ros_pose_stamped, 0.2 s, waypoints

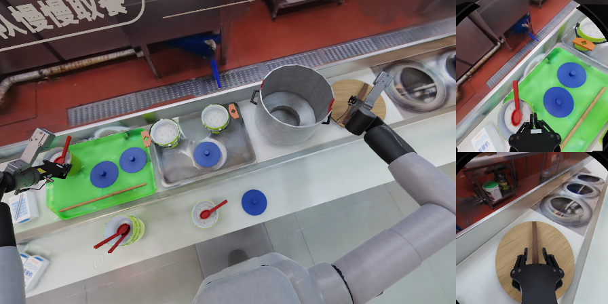R 495 -681 68, 49 -65 -59, -80 -61 0, 40. L 574 490 91, 41 -18 -89, -70 -69 -19, 2. Camera 187 4 845, 32 -11 -94, -31 -95 0
right_pose: {position: {x: 0.4950, y: -0.6815, z: 0.0683}, orientation: {x: 0.798, y: -0.396, z: 0.408, w: 0.202}}
right_gripper: {position: 0.0400}
left_pose: {position: {x: 0.5744, y: 0.4898, z: 0.0911}, orientation: {x: -0.890, y: 0.392, z: -0.232, w: 0.002}}
left_gripper: {position: 0.0020}

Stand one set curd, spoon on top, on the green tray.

right_pose: {position: {x: 0.4951, y: -0.6814, z: 0.0683}, orientation: {x: 0.797, y: -0.396, z: 0.408, w: 0.202}}
right_gripper: {position: 0.0404}
left_pose: {position: {x: 0.5743, y: 0.4899, z: 0.0813}, orientation: {x: -0.890, y: 0.391, z: -0.233, w: 0.001}}
left_gripper: {position: 0.0000}
